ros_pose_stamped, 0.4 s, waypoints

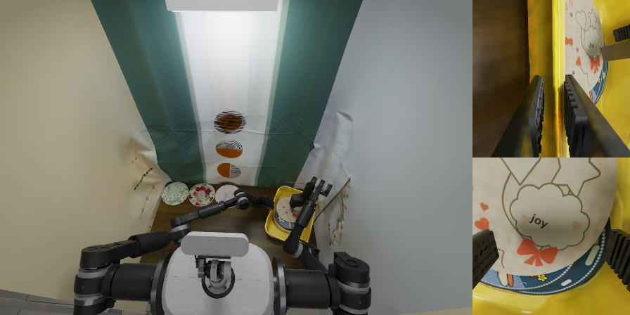R 486 -413 63, -6 5 -100, 16 -99 -6, 80. L 484 -241 71, 8 -69 -71, -30 -70 65, 13. Camera -109 -58 1276, 63 3 -77, 4 -100 -1
right_pose: {position: {x: 0.4862, y: -0.4133, z: 0.0628}, orientation: {x: -0.996, y: -0.080, z: 0.030, w: 0.026}}
right_gripper: {position: 0.0800}
left_pose: {position: {x: 0.4844, y: -0.2414, z: 0.0714}, orientation: {x: 0.917, y: -0.124, z: 0.095, w: 0.366}}
left_gripper: {position: 0.0131}

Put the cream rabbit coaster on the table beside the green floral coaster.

right_pose: {position: {x: 0.5181, y: -0.4226, z: 0.0620}, orientation: {x: -0.991, y: -0.124, z: 0.007, w: 0.043}}
left_pose: {position: {x: 0.4831, y: -0.2408, z: 0.0693}, orientation: {x: 0.918, y: -0.126, z: 0.095, w: 0.365}}
left_gripper: {position: 0.0000}
